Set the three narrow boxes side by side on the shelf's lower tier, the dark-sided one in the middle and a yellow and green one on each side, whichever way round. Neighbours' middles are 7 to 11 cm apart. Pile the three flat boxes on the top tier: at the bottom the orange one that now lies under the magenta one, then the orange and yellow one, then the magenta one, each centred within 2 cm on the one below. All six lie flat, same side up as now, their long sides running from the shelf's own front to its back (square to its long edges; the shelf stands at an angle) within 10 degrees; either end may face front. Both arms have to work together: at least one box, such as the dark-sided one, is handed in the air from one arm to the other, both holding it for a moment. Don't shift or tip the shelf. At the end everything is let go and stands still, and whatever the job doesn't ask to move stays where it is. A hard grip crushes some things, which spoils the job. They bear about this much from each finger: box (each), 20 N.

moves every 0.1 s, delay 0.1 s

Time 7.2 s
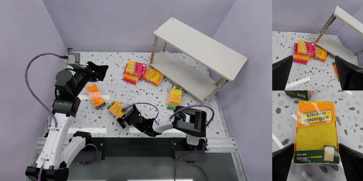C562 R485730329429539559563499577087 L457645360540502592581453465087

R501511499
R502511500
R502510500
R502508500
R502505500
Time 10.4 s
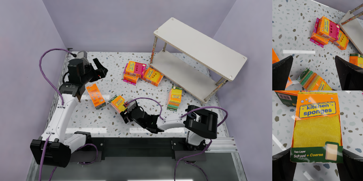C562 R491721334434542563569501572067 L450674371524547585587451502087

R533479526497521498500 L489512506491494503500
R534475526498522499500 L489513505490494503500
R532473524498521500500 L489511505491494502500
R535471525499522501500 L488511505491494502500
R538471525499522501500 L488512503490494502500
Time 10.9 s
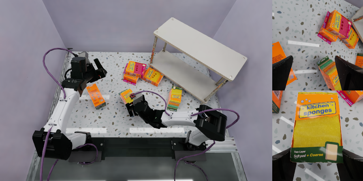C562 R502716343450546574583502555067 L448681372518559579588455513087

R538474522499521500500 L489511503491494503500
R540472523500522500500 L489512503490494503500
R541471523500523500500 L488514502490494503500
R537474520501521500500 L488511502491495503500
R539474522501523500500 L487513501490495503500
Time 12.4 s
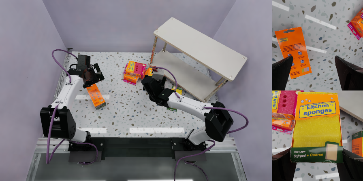C562 R534701371508546588600502490067 L440701370502586551589475538087

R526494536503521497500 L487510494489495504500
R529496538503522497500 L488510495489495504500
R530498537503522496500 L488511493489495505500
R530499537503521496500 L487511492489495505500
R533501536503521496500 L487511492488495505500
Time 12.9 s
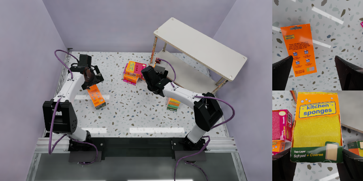C562 R541703386527545585595501469067 L437706368497591540589484543087

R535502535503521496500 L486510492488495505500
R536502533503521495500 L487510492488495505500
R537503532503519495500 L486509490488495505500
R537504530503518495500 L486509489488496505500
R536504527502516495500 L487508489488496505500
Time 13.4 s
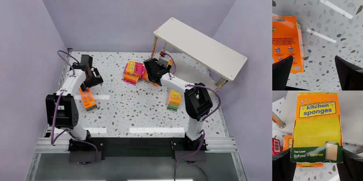C562 R551708401544543578587500451067 L434711366492596528588493547087

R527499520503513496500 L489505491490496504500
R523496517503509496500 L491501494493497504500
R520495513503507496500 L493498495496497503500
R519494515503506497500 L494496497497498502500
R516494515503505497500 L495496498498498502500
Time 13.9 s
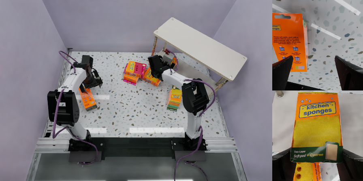C562 R559712408552542574582500443067 L433713364489597522587499549087

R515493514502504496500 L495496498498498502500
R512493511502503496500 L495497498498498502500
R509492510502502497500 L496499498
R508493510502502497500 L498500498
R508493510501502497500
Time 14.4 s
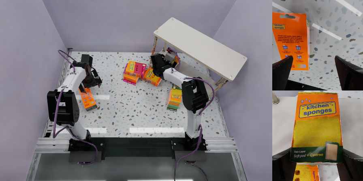C562 R563713411554541574581500441067 L431712364487597520586501550087

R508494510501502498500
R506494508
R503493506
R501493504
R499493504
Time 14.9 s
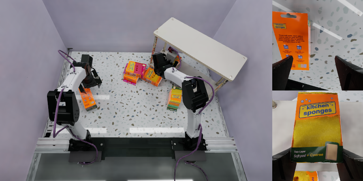C562 R566713413555540573580500440067 L431712364487597520586501550087

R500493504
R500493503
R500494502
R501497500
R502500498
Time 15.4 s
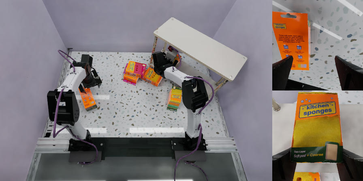C562 R565711414555539574580501440067 L431712364487597520586501550087

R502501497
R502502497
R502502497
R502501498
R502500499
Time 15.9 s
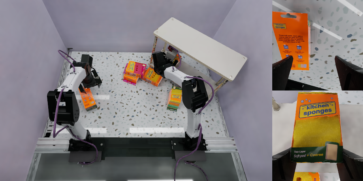C562 R565711414555540573580500440067 L431712364487597520586501550087

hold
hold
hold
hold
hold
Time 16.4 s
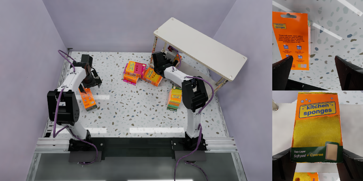C562 R566711414556539573580499440067 L431712364487597520586501550087

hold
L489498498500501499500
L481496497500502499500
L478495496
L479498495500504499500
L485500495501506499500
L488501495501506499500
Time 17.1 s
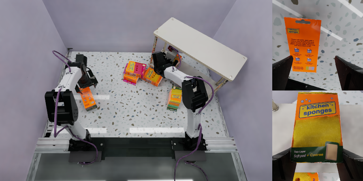C562 R566711414556539573580499440067 L424712363486597519586502552087

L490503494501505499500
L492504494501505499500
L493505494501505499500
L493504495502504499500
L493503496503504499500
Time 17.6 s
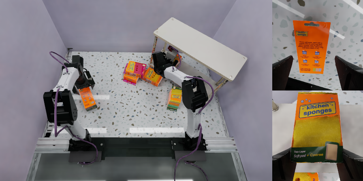C562 R566711414556539573580499440067 L420714362486598517587504550087

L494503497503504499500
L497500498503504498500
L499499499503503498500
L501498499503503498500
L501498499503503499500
